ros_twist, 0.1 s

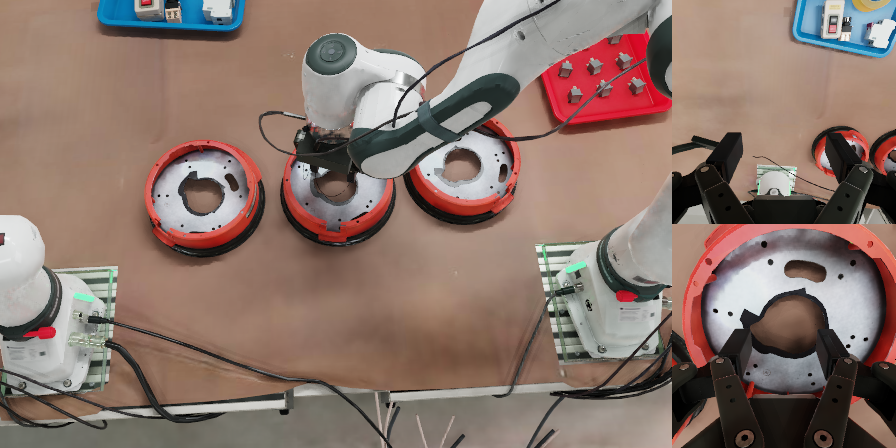R 224 -15 83, 0 0 -100, -35 -94 0, 59. L 546 513 446, -8 0 -100, 6 -100 -1, 83. Camera -249 8 1085, 34 -2 -94, -7 -100 0

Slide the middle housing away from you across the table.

right_twist: {linear: {x: 0.002, y: -0.001, z: -0.026}, angular: {x: 0.00, y: 0.00, z: 0.00}}
right_gripper: {position: 0.052}
left_twist: {linear: {x: 0.000, y: 0.000, z: 0.000}, angular: {x: 0.00, y: 0.00, z: 0.00}}
left_gripper: {position: 0.083}
